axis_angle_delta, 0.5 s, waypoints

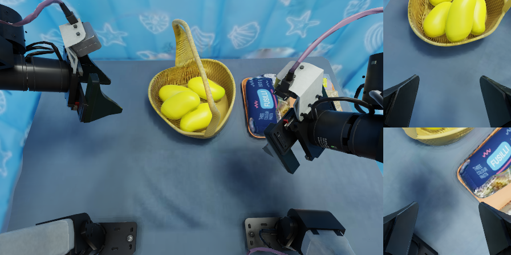R 195 -187 176, 51 42 -76, 70 -71 8, 86. L 300 170 175, 30 -76 -57, -90 -43 10, 86. Camera 50 1 558, 39 -2 -92, -3 -100 1

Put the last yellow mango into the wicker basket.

done
